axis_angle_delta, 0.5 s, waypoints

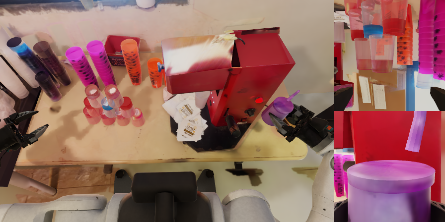R 358 -403 346, 72 69 0, 69 -72 -1, 66. L 355 492 290, 70 -69 -19, 71 71 0, 79. Camera 1 -8 1015, 47 1 -88, 0 -100 -1

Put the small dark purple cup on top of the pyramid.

right position: -2.4 13.2 6.1; rotation: -0.03 -0.02 1.00 14.8; gripper: 5.5
left position: 0.0 0.0 0.0; rotation: -0.49 0.60 -0.63 0.1; gripper: 7.9
